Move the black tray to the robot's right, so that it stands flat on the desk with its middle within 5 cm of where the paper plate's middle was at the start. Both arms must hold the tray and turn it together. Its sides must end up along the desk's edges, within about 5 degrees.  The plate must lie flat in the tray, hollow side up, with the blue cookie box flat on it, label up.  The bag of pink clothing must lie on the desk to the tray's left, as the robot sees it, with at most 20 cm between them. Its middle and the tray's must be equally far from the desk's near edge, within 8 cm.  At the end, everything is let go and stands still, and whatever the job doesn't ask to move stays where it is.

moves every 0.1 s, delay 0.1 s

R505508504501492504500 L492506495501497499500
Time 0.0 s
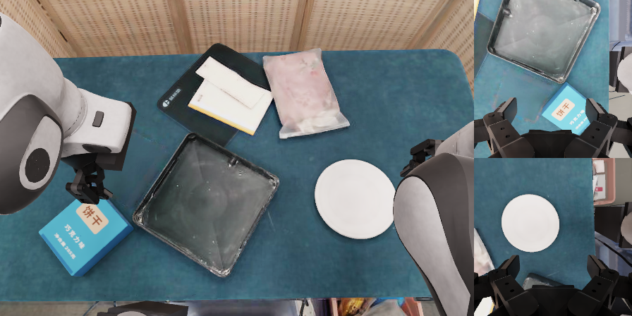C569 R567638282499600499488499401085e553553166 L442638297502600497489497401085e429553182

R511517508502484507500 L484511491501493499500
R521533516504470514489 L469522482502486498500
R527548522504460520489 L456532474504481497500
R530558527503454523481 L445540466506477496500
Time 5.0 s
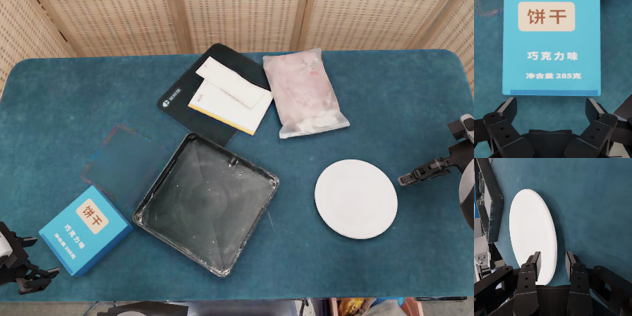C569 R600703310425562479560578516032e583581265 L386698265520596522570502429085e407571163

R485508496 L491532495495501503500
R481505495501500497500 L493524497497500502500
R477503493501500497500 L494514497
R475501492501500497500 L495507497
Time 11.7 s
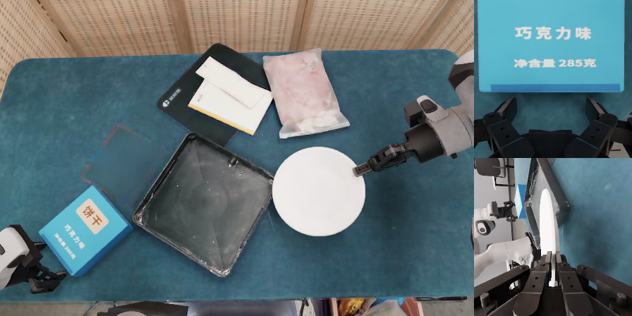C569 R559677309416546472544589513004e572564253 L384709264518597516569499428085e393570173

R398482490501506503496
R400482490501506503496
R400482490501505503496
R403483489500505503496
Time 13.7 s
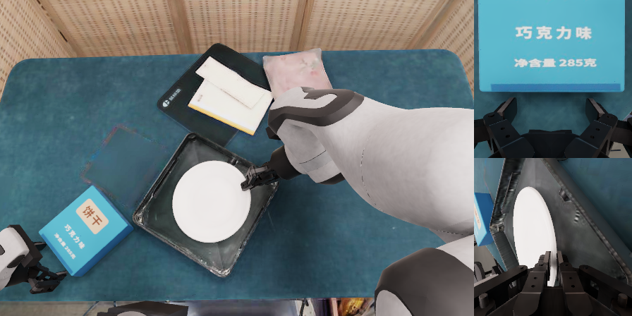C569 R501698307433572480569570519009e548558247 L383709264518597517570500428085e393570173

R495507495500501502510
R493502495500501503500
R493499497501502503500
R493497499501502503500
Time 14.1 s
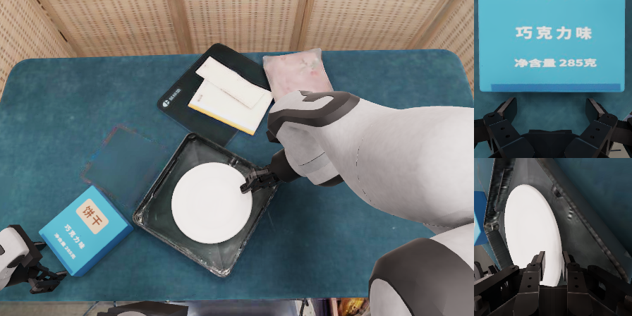C569 R501700306434572480570569519022e548560248 L383709264518597517570500428085e393570173

R496497498
R499498497
R501498497
R502499497
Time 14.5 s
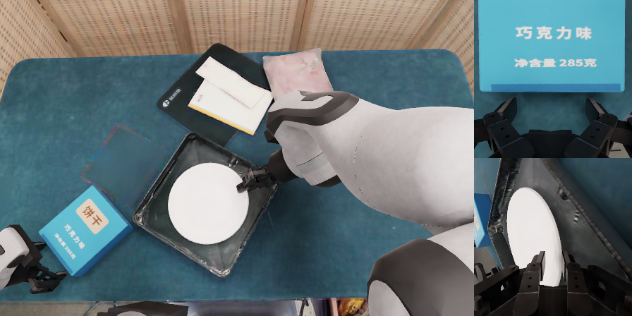C569 R499700306432571481568571518022e548560249 L383709264518597517570500428085e393570173

R502498498
R502498499
R501497500
R500497500
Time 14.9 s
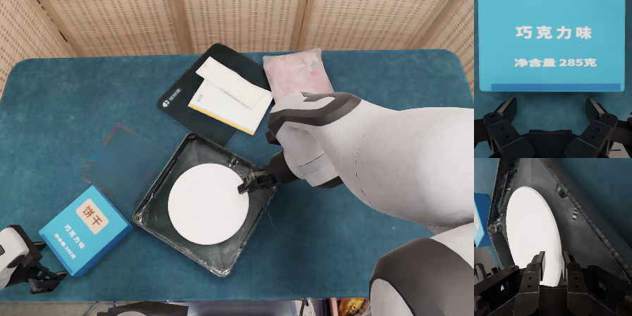C569 R500700306432571481568571518022e548560249 L383709264518597517570500428085e393570173

R499497500
R499497500
R500497500
R500498500
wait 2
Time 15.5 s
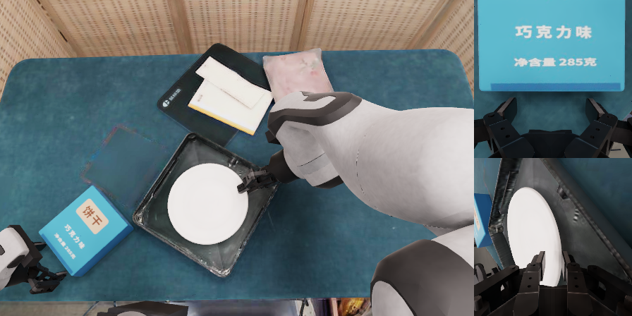C569 R499700306432571481568571518022e548559248 L383709264518597516570500428085e393570173

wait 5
R507493502
R514486504
R520477505
R524470504
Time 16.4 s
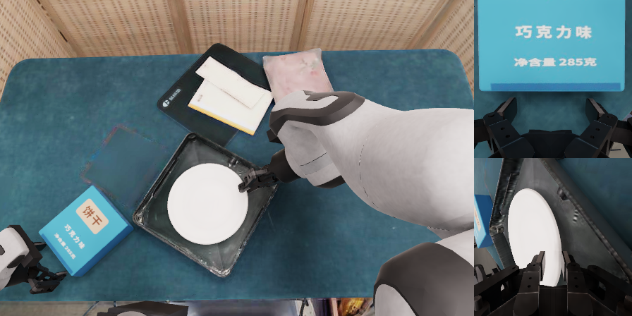C569 R501698307431571483568571519022e549558247 L383709264518597516570500428085e393570173

R522456501
R518445498497498500500
R494450494503486499500
R473460491510474499500
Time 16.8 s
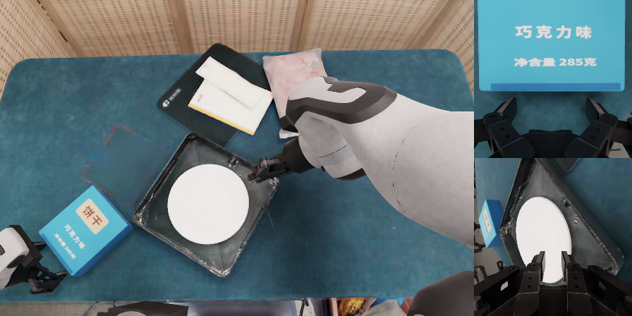C569 R506687310431571484568571520022e551554241 L383709264518597516570500428085e393570173

R448481487516461498506
R430498487520453498506
R420510489522448498509
R418517495524447498500
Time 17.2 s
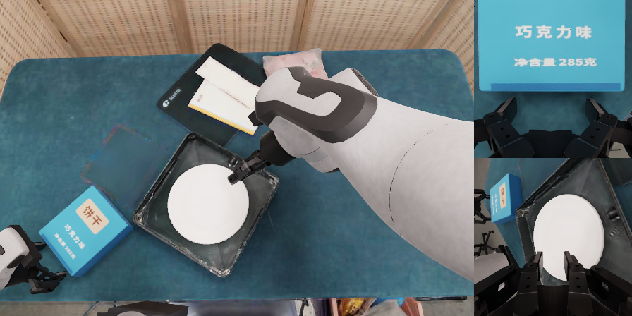C569 R492678305438574474555564553028e549552235 L383709264518597516570500428085e393570173

R419522500525447498507
R420524504525447499500
R421525506525447499507
R420525507525447499500
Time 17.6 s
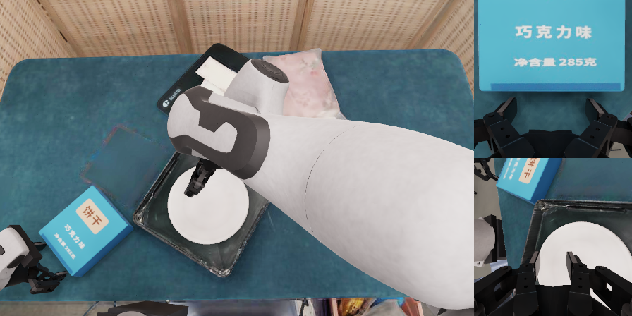C569 R467679301455583467517544588035e540555238 L383709264518597516570500428085e393570173

R419524507525447499507
R418524507525447499500
R420523507524449500506
R422523508523451500500
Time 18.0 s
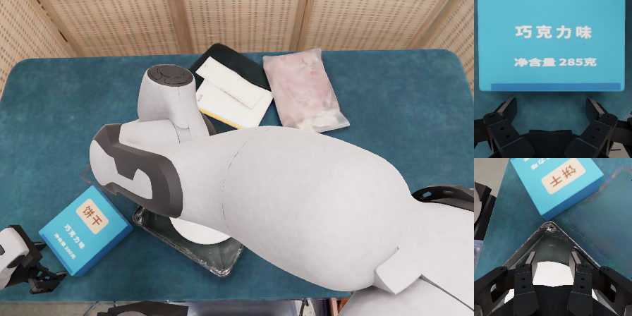C569 R443682299472592472468519593042e530561243 L383709264518597516570500428085e393570173

R436522510519460499500
R449521511516468499500
R470519513510480499500
R486517514506489498500
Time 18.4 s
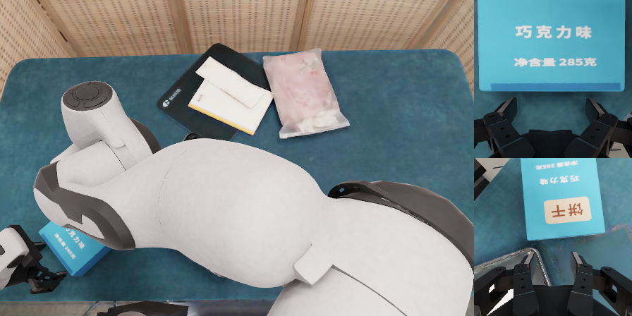C569 R424684298480596481435502576044e520568246 L383709264518597516570500428085e393570173

R496514514503494498500
R500513513502496498500
R500512511502497498500
R500512510502497497500
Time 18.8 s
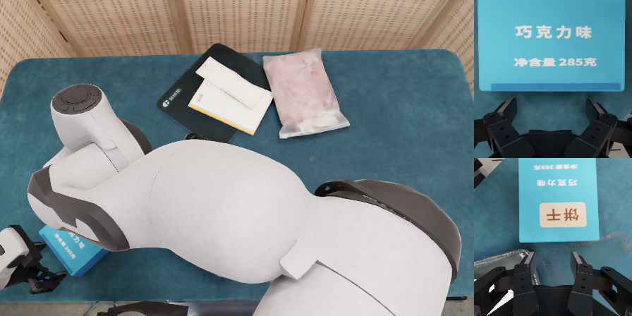C569 R422685299481596482431499572044e518570247 L383709264518597516570500428085e393570173

R500512509501498498500
R499509506
R499505503
hold
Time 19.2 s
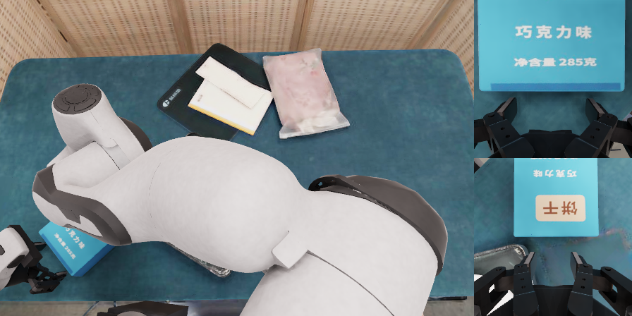C569 R422688301482597483430499571044e517572248 L383709264518597516570500428085e393570173

R500497498
R501496497
R502496497
R502497496
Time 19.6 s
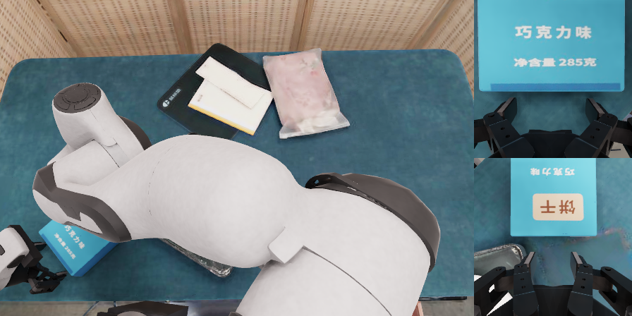C569 R421689302482597483429500571044e517573249 L383709264518597516569500428085e393570173

R502497497
R502497497
R502497498
R502497498
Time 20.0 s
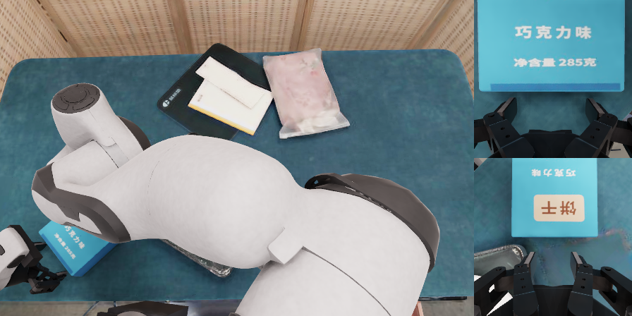C569 R421689301483597483429500571044e517573249 L383709264518597516569500428085e393570173

R503498499
R503499499
R503500499
R503501498
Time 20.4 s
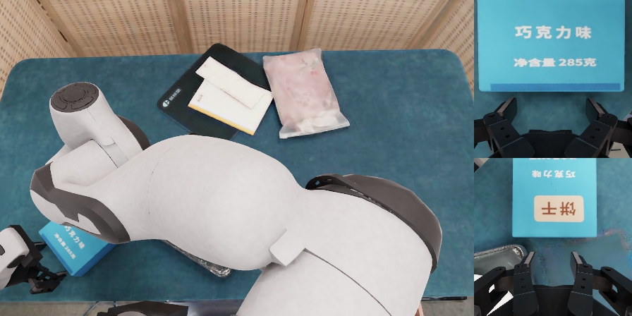C569 R421688301483597483429500570044e517572248 L383709264518597516569500428085e393570173

R502501499
hold
hold
hold
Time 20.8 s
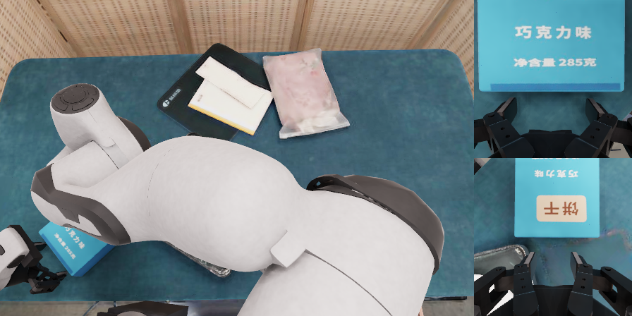C569 R422688301483597483429500570044e517572249 L383709264518597516569500428085e393570173

hold
R494509504
R488518507
R487533506
R486548506
R485553506
R484553505 Le501505493
R483542504 L503500502e499505494
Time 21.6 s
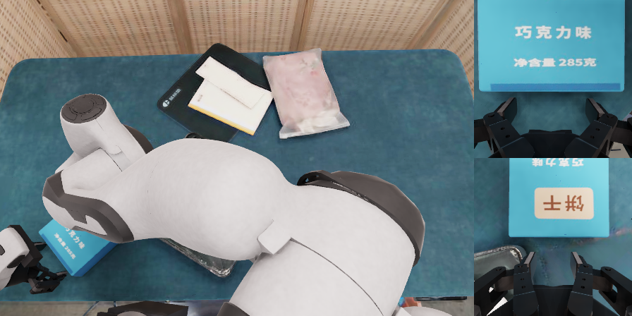C569 R422697300484597482429501570044e515576251 L383709264518597516569500428085e393570173

R481531503 L506500504
R479518502 L509500507501499500500
R478511500 L511500509
R478507498 L511500511500498501500
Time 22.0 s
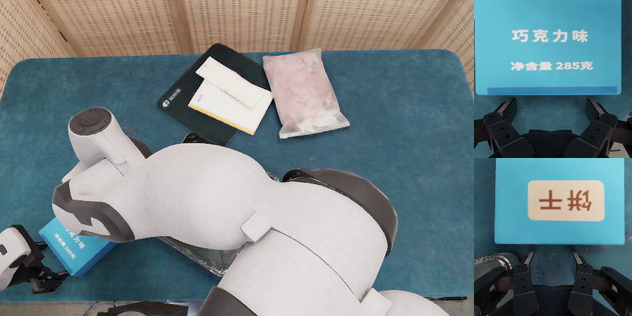C569 R420705299484597481428501570044e512581253 L385709264518597517569499428085e393570174

R479507497 L510500512500497501500
R482508499 L507500511
R484508501 L506500509
R484508500 L505500508
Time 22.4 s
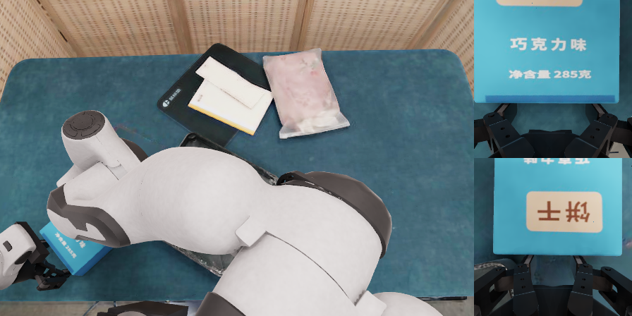C569 R418705298484597482428501570044e511581252 L387709266518597516570499429085e392570174

R484508500 L504500508
R484496500 L504489507e507503490
R484485500 L504478507e520500482
R485470499 L504463507
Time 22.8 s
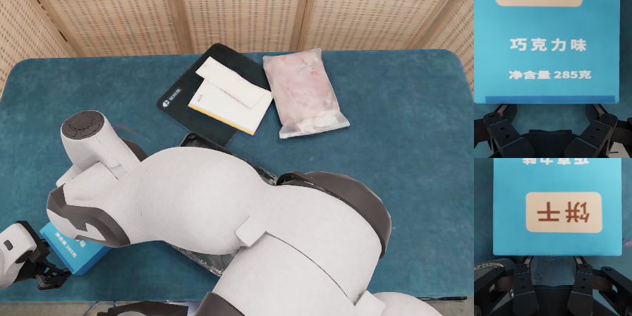C569 R418704298484597483428500570044e511581252 L387709266518597516570499429085e393570174

R487457497 L506452505
R490452494 L508452503
R492452492 L509456502504500498500
R493465492 L509468504505501497500
